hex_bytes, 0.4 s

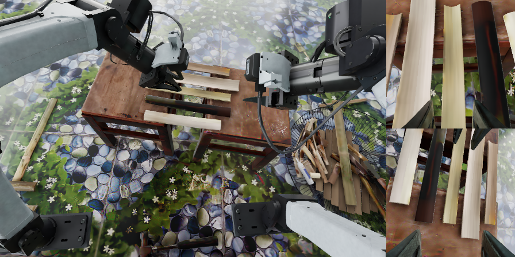R 146 348 251, -62 72 32, 1 -39 92, 52. L -16 422 314, 72 69 -5, -13 7 -99, 34. Camera 714, 5 92 39, 100 -6 0

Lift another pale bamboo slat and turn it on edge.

79D82E7807A785175A76B80A8007F9800800800A95
